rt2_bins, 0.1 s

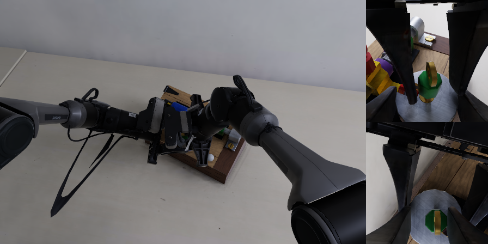R 382 3 124, 19 39 -90, 92 25 31, 34. L 394 12 105, 15 -92 -37, -96 -4 -28, 60. Camera 9 -63 697, 59 12 -80, 20 -98 0

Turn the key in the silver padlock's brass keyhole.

0 128 128 128 128 128 128 168 128 128 128 128 128 128 206
